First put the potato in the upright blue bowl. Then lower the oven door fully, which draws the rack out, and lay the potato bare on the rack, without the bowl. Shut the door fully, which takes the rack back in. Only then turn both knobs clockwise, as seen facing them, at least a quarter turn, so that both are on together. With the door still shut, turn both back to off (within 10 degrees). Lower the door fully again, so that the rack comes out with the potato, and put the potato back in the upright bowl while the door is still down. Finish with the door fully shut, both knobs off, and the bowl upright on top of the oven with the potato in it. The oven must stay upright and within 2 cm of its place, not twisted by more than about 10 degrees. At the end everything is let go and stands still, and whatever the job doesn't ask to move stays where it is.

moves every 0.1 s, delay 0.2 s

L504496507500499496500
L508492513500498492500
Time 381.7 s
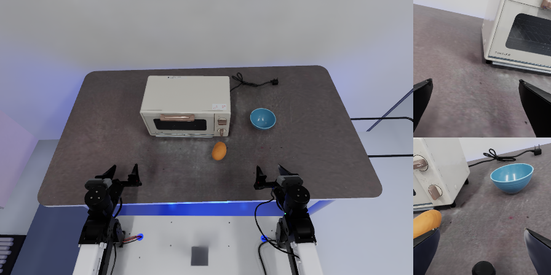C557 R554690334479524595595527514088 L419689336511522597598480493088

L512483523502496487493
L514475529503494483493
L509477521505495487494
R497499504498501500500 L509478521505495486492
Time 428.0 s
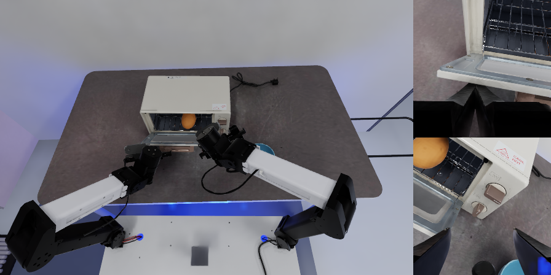C557 R510668355502561579586458530065 L440685356487549586599498515000

R503499505506496488500 L502488519497502502500
R503498506507496487493 L502489521497503502500
R503499507509495485493 L503491525496503502500
R503499505507496488495 L503496518496503502500
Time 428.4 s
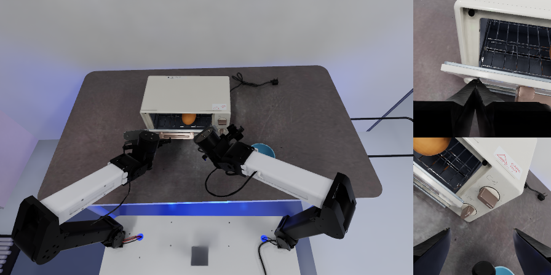C557 R512668357506554584575441532062 L440677366487548587599498516000

R502498505507496488495 L503499516496503502500
R503499506508495486495 L503501520496502502500
R504501507509494482493 L503500523496502502500
R504500508510493482500 L503501521496503502500
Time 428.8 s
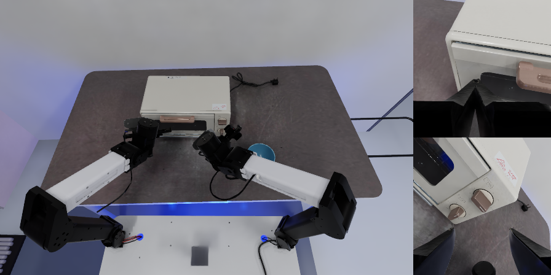C557 R513670359509545589561427531055 L441672375487548587599498516000

R503501508510493482494 L504499504496503502500
R503501509510493482500 L505497488496502502500
R503501508510495484494 L507492479496502501500
R503502507508496487495 L506492477496501501500
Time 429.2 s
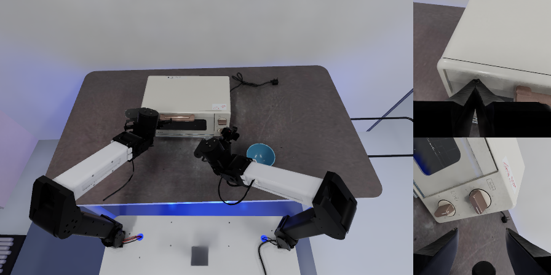C557 R514672361509533594539412527048 L441669379488549586599499514000

R502501505506496490500 L505495479496501502500
R501501504505497493500 L503499483496501502500
R500504505506496491500 L501503490496501502500
R500506505506495489500 L501505495497501502500
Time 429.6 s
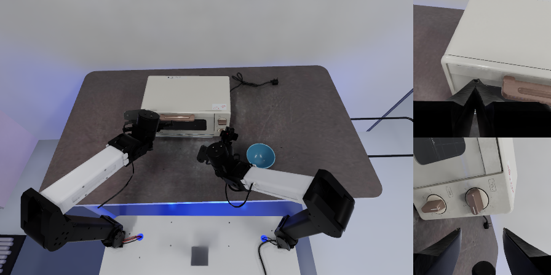C557 R516673363508524597524405521043 L443664373488549586599499514000

R501505505506495489500 L501507496497501502500
R499501504504497494500 L501506497497501501500
R499502503504497495492 L501507497497501501500
R499504503504497493492 L501507497497501501500
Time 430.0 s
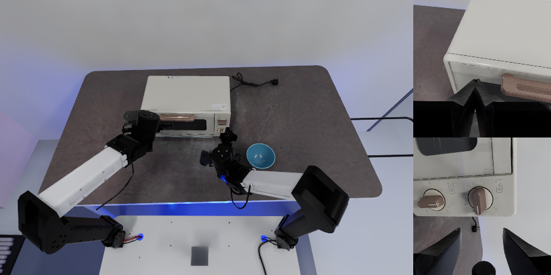C557 R517675364506517598511402516043 L443663372488549586599499514000

R500506504504496492495 L502506497497501501500
R500504504505496492500 L502505498
R500502503504497495500 L501503499
R499500501502498498500
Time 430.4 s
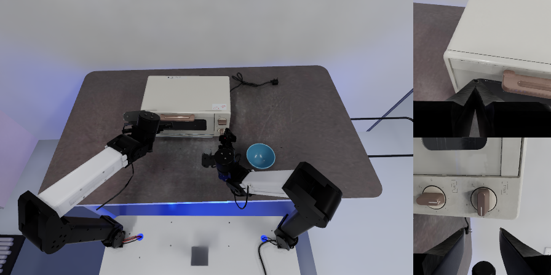C557 R517677366504512599501401512036 L443665371488551585599501514000

hold
hold
hold
R492501513
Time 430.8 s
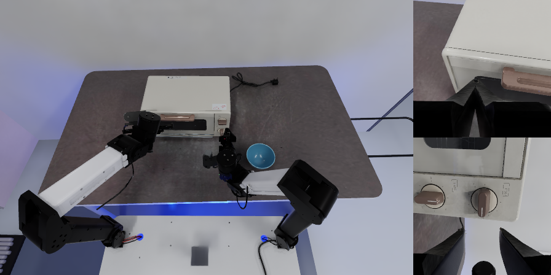C557 R517677366503510599498401510036 L443665371488551585599501513000

R486502527
R489503532
R495503529
R498502517500500500464 L502500500501499495514
R498502506500500500464 L504501499503498490506
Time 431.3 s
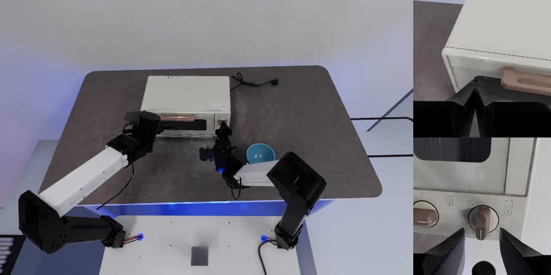C557 R514678376503510599499401510036 L443665371488551585599501513000

R498502500500502521477 L505501499504497487505
R498501500501504543485 L505501499504496487500
R498501500502506558485 L506501499504496486500
R498500500502506561485 L507501498504497486500
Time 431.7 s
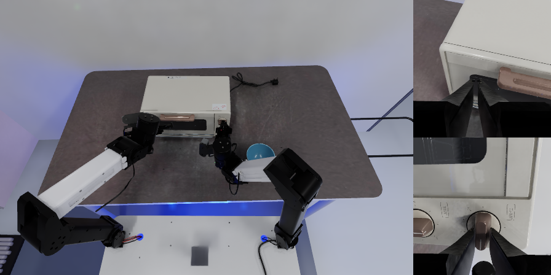C557 R514679378504510599521403509016 L445666371492550586598487517006

R498500500503506562490 L508501498505496483500
R498499500503506563490 L509501498506496480500
R499498500503506563490 L510501498507495478507
R499498501503507563490 L510501498507495478507
